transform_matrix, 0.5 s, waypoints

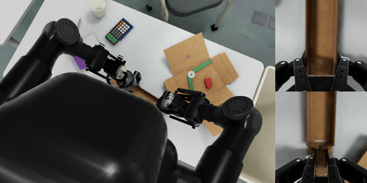R 226 -102 28, 2 16 -99, 99 -10 0, 16. L 239 31 11, -4 -30 -95, -100 9 1, 55. Camera 89 -55 1047, 15 7 -99, 44 -90 0
right matrix: 0.099 0.995 0.019 0.226 0.982 -0.100 0.158 -0.102 0.159 0.003 -0.987 0.028; gripper: 0.016
left matrix: -0.085 -0.996 -0.036 0.239 -0.951 0.091 -0.295 0.031 0.297 0.009 -0.955 0.011; gripper: 0.055

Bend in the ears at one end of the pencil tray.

right matrix: 0.091 0.996 0.022 0.225 0.983 -0.094 0.158 -0.112 0.160 0.007 -0.987 0.050; gripper: 0.029
left matrix: -0.078 -0.996 -0.031 0.239 -0.951 0.084 -0.297 0.031 0.298 0.006 -0.955 0.011; gripper: 0.048
